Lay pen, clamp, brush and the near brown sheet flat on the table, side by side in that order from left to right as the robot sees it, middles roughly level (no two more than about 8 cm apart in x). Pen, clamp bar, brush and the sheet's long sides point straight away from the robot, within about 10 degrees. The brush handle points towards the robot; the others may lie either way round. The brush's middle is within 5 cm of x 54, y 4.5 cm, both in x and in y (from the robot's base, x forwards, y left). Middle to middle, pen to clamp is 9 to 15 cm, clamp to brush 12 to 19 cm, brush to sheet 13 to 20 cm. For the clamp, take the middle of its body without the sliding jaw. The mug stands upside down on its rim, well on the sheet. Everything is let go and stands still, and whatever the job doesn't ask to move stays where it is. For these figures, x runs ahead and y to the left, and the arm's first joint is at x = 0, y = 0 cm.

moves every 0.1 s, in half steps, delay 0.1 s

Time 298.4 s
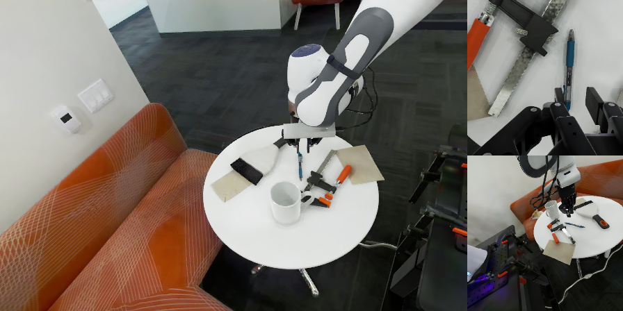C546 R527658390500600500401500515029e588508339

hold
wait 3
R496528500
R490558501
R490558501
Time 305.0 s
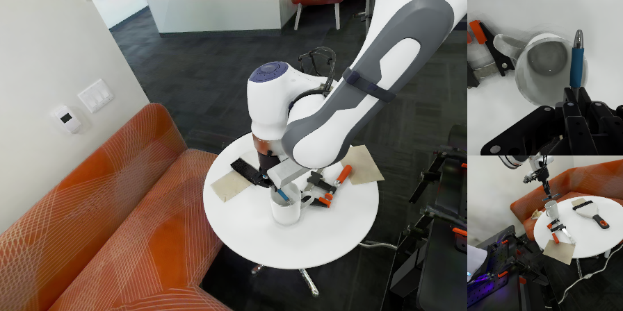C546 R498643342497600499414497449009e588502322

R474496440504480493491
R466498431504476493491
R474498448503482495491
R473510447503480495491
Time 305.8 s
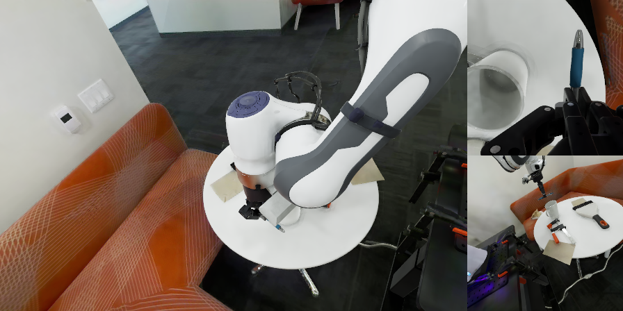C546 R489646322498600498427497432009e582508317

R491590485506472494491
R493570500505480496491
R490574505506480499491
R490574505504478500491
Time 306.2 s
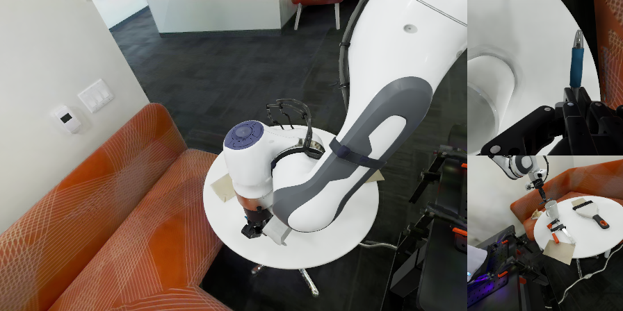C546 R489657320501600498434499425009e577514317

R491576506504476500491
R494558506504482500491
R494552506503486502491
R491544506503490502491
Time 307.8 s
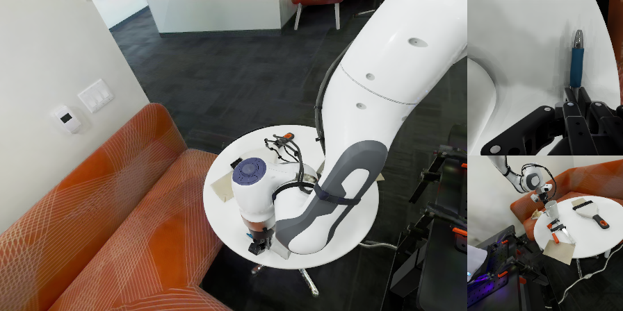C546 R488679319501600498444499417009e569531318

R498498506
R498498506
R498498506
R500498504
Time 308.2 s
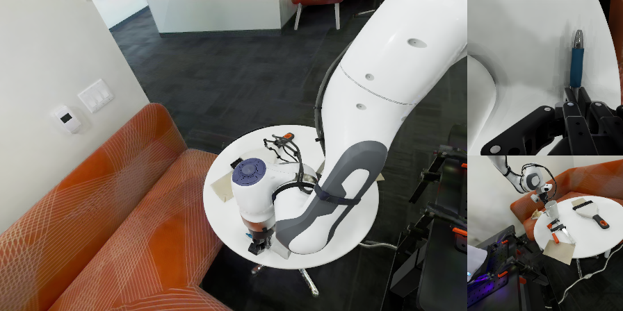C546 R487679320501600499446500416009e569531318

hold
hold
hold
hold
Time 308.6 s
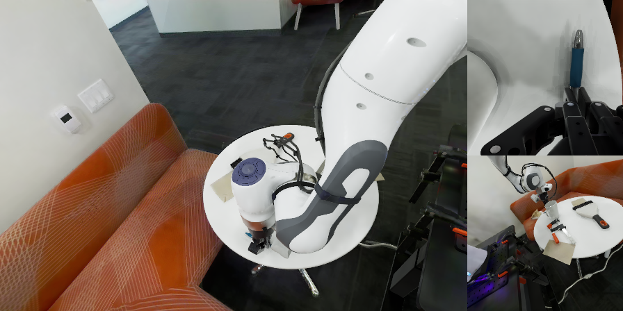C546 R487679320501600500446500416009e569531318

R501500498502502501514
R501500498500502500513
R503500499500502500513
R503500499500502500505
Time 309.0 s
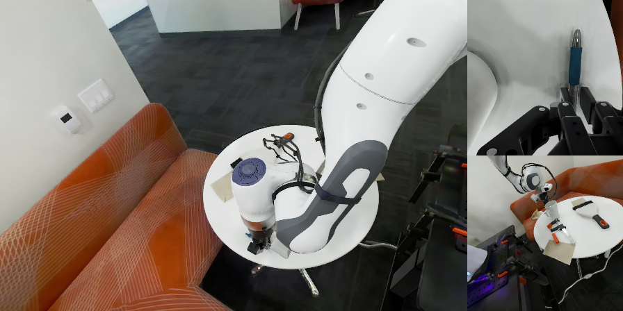C546 R487679320500600500445500416020e569531318

hold
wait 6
R503466499
R503430499
R503386499
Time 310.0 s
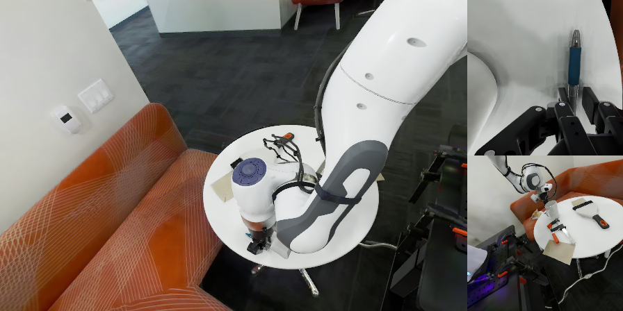C546 R487678320500600500445500417022e570528318

R508352498501502498500
R525334502500504496500
R537328505499506494500
R569350526497506493500
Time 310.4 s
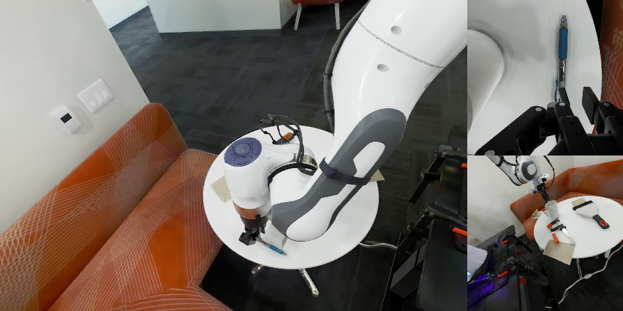C546 R484658321497600501444499417022e575518318

R597376546497506493500
R614418559497506493500
R618452564497504493500
R613472561496502495500
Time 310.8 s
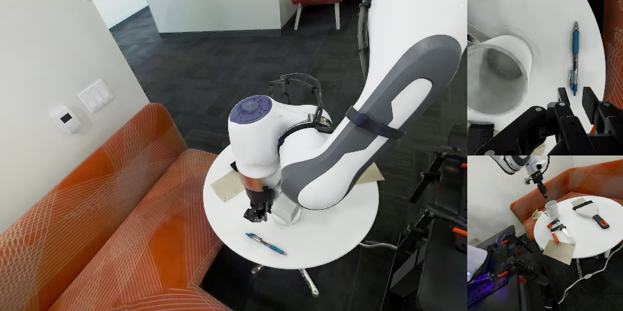C546 R495645329499600502440501420022e585505319

R602482556
R595484556
R590484556497500501500
R589482558
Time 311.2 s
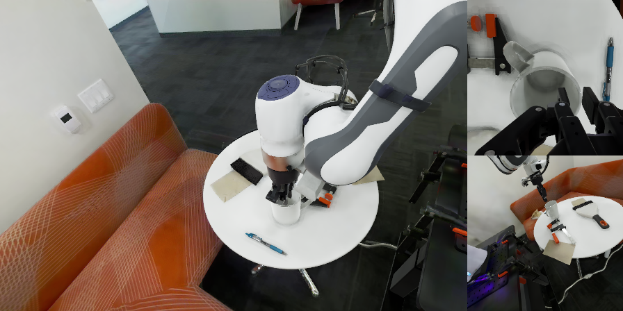C546 R508645338501600501439501421022e591499322

R586480558
R585480557497500501500
R583478559
R583480559
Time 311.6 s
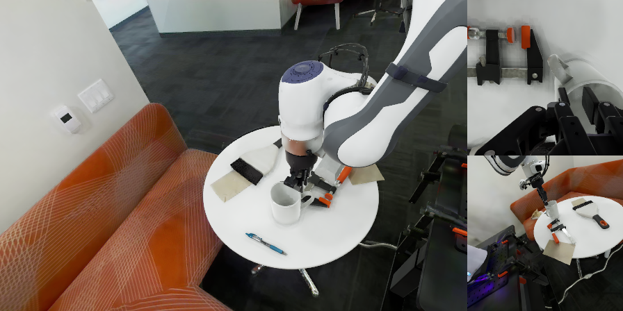C546 R520645347501600501437502422022e596496325

R583480559498500503500
R583486559
R582492558498500503500
R579496558
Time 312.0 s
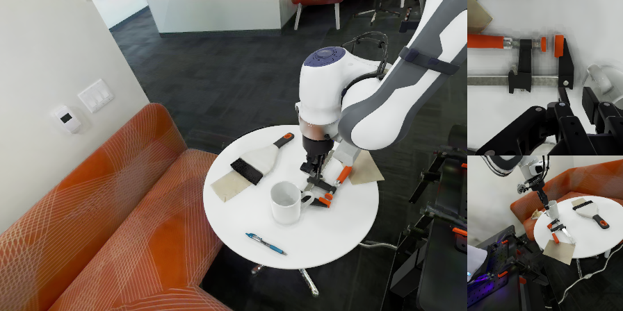C546 R532645356501600500436501423022e601493328

R564514548499500502500
R550528537
R533534526
R521538519
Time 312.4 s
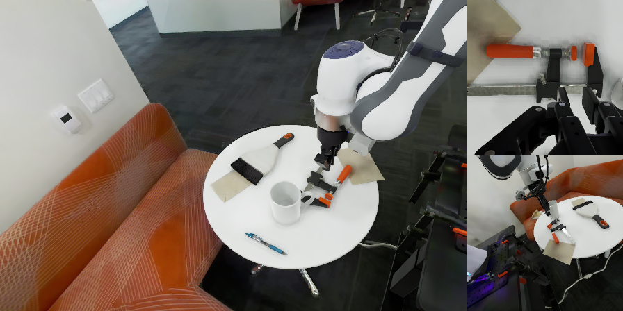C546 R542649362501600501435501424022e603493331

R509538515499498502500
R501536513
R498530511
R495526511
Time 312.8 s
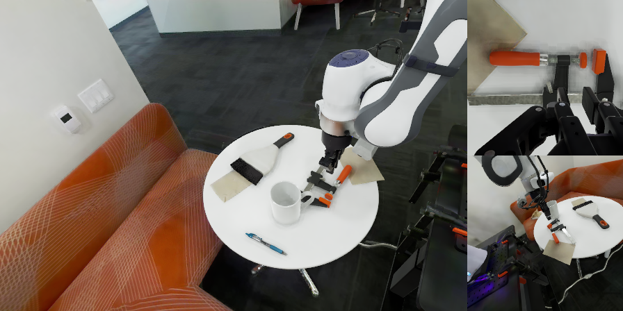C546 R544653363501600500435501424022e601495332

R492522512
R491520513499498502500
R489520514
R489518514
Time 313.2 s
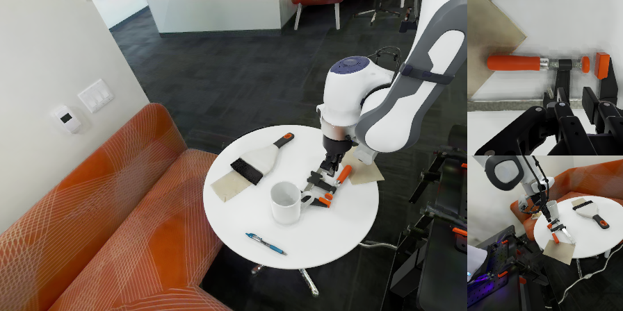C546 R544657362501600500434501424022e598497334

R487514516
R487508516
R486504515
R486502515
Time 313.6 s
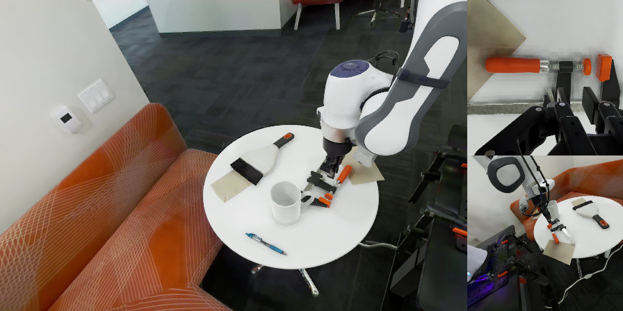C546 R544658362501600500434501425022e597498334

R487502516
R487502516
R490502512
R495502508
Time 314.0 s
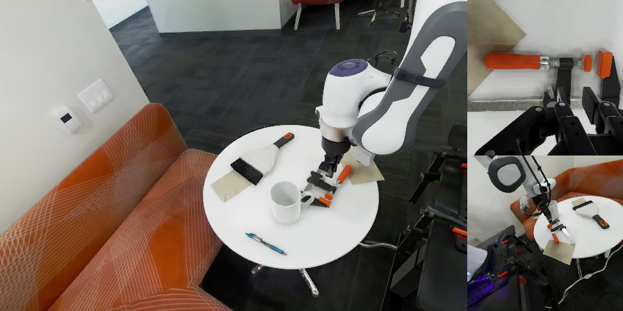C546 R543658364500600500435500424022e597498335

R498502503
hold
hold
R502498497
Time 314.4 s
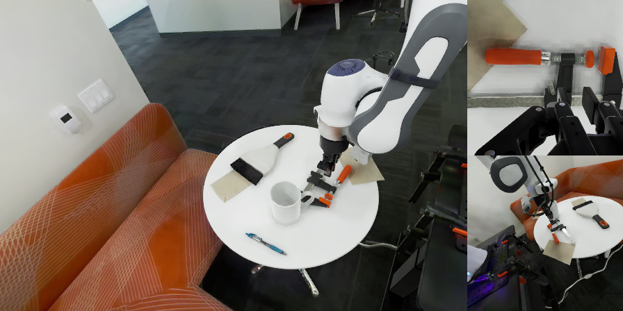C546 R543659365500600500435500424022e596499335

R502498497
R502498497
R502498497
R502498497
R502498497
R501498498
R499496497
R499496497
R498496499
R498496499
R498526499500502500523
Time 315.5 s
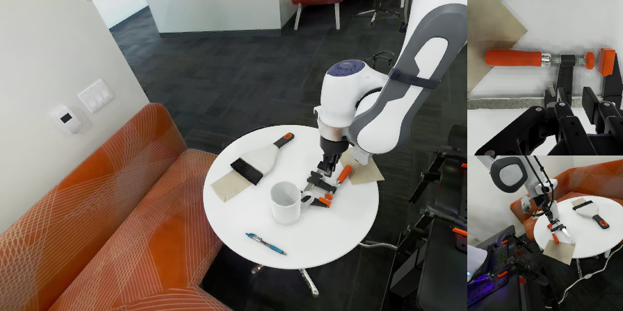C546 R543659364500600500435500424022e596499335

R499554497500502500523
R499562497500502500521
R496574500501502503512
R491574503
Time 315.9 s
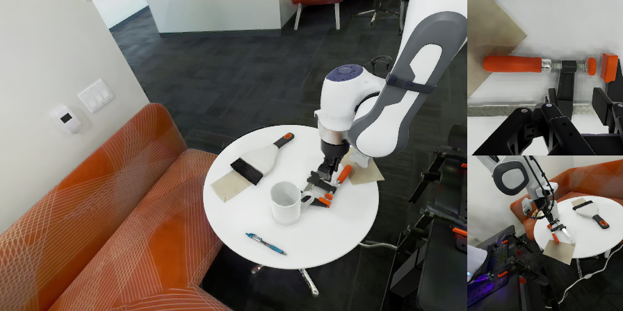C546 R544663364502600499435500424044e594501336

R490570505
R490562505
R490548508
R490540508
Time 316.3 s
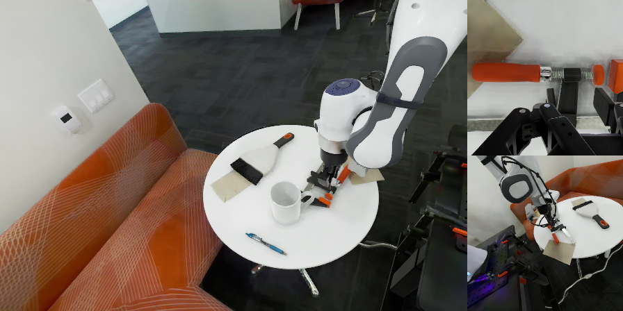C546 R544672363502600499435500424046e589507339

R490536508
R491534506
R492534505
R492534505
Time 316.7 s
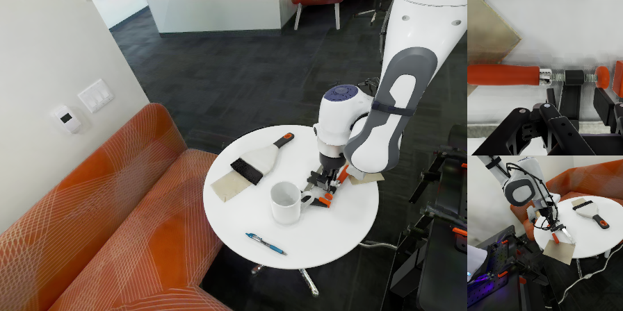C546 R544675363502600499435500424046e587510340

R494534506
R494528506
R495524504
R494520501
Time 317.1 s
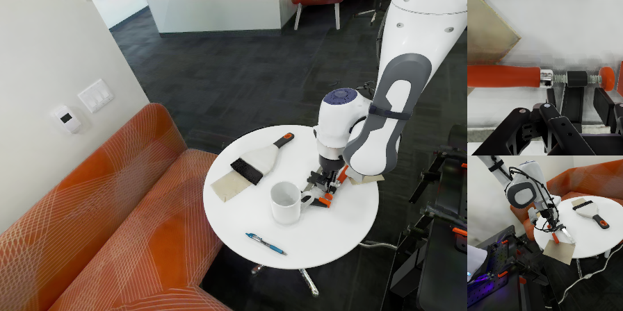C546 R544677364502600499435500424046e586512341

R494518501
R497516501
R498512499
R499506497
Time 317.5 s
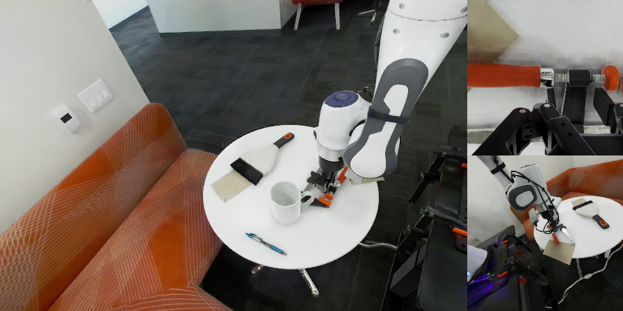C546 R543679364500600500435500424046e585514342

hold
R499496497
R501496498
R501496498
R501496498
R501496498
R501496498
R501496498
R501496498
R501496498501500498460
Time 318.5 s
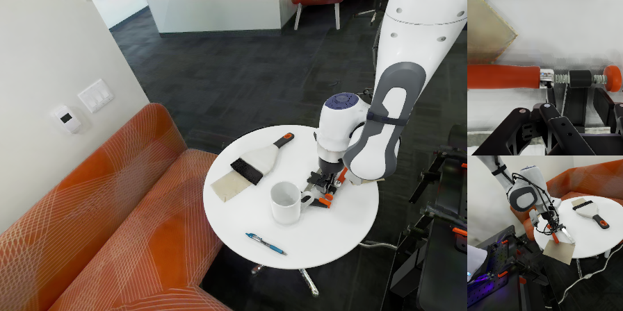C546 R543679364500600500435500424046e585515342

R501496498501500498460
R503496499501500498460
R503496502501502498466
R505496503501502498475
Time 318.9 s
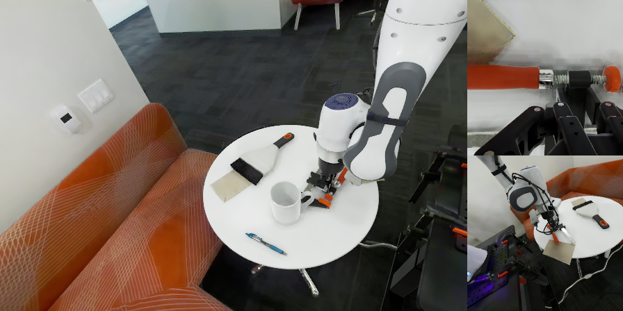C546 R542679364500600500435499424024e585514342

R505496503501502498475
R503496502501502498476
R503496502
R503496502
R503496502
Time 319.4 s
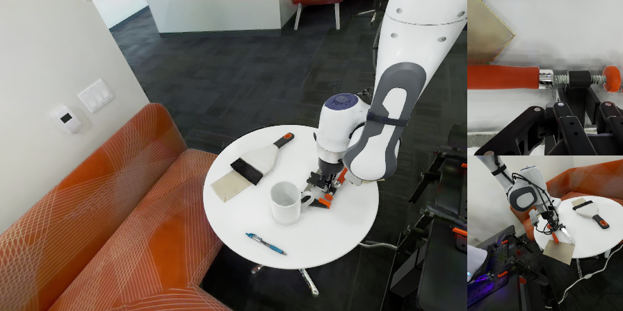C546 R542679364500600500434500424024e584514342

R503496502
R502460504500498500490
R502424504
R501378503500480500490
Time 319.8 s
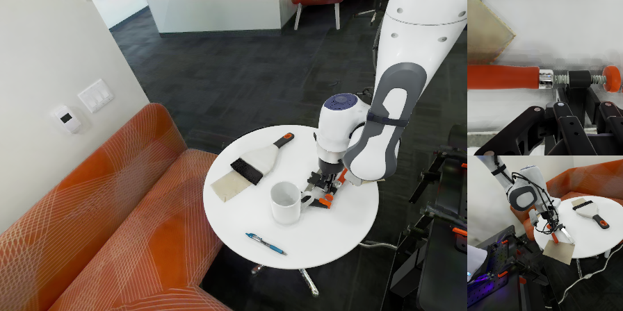C546 R544678363502600500434501425024e586511340

R495340504501466503490
R496318500501452506490
R498354499501460506490
R503356495501456506490
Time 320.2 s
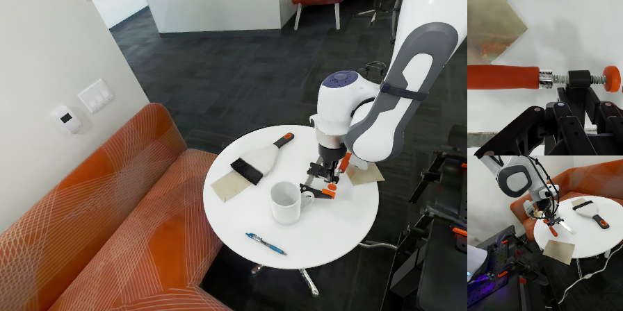C546 R543659363502600499445501416024e595500335

R514388471501456506490
R517408451501454506490
R520422436501456506490
R522454426504456505490
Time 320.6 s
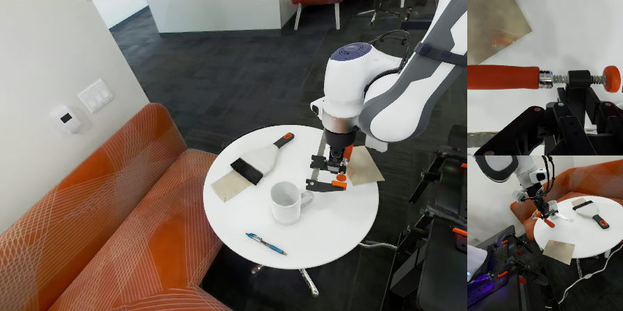C546 R545648358502600498459500409024e605491330

R520480425504456505490
R516500427503456507490
R503530447503458509490
R489554469504458512490
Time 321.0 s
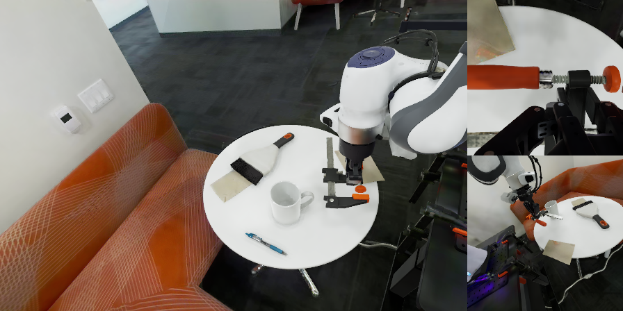C546 R552648344505600498478499402024e608488326

R480574487504458512490
R471562500502468511490
R467572507501468510490
R461578513501464510490
